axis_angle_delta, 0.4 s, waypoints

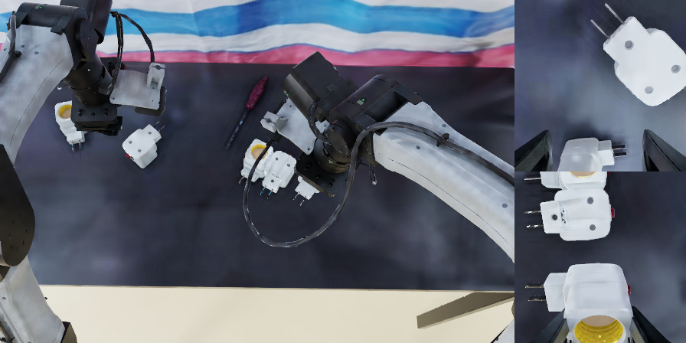R 287 -63 110, 14 12 -98, 83 -55 5, 37. L 388 265 87, 6 -1 -100, -100 -3 -6, 59. Camera -7 13 855, 36 2 -93, 1 -100 -2

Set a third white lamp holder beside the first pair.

right position: 0.0 0.7 0.2; rotation: -0.18 0.07 0.98 3.3; gripper: 0.0
left position: 2.5 9.0 0.7; rotation: 0.05 -0.22 0.97 10.9; gripper: 6.6
